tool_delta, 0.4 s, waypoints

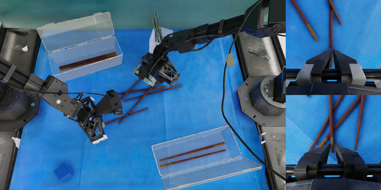R 60 780 416, -12 98 -13, -76 0 65, 5. L -144 778 237, 21 97 8, 38 -1 -93, 0. Camera 798, 1 91 42, 100 -1 0

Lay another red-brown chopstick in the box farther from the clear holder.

R504500478500500500495 L493498503501498502500
